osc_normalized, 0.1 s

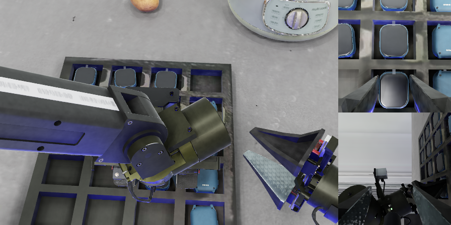R 276 -89 155, 44 90 0, 0 0 -100, 52. L 281 40 44, 43 6 -90, 15 -99 0, 42. Camera -34 -38 625, 58 11 -80, 19 -98 0

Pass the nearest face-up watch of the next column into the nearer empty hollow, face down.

[0.000, 0.000, 0.000, 0.000, 0.000, 0.000, -0.19, 0.000, 0.000, 0.000, 0.000, 0.000, 0.000, 0.07]
